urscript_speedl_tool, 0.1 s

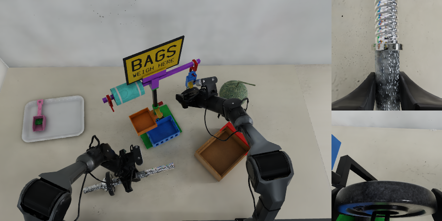R 91 888 492, -60 57 56, 80 41 43, 96. L -113 992 195, 43 89 -14, 24 -26 -93, 25. Camera 1046, 0 90 43, 100 0 0

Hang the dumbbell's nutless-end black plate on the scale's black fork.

speedl(in_tool([-0.010, 0.006, 0.013, 0.00, 0.00, 0.00]), a=5) # right
rq_move(121) # right
speedl(in_tool([0.000, 0.000, 0.000, 0.00, 0.00, 0.00]), a=5) # left
rq_move(255) # left
